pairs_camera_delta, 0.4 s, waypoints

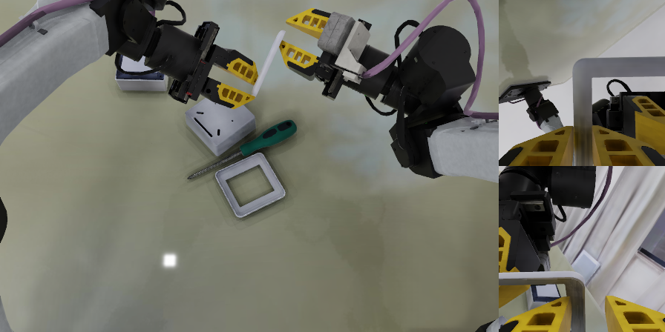R 52 -167 624, -89 -44 9, 43 -89 -13, 23. L -1 -101 638, 85 35 39, 42 -90 -12, 12. Camera 730, 0 -43 -90

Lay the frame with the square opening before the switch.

R: position x=+6 y=+4 z=+5 rotation rx=-0.9 ry=+0.6 rz=-0.7 grip=+1 | L: position x=-3 y=-1 z=-3 rotation rx=+0.0 ry=+0.3 rz=-0.1 grip=-12
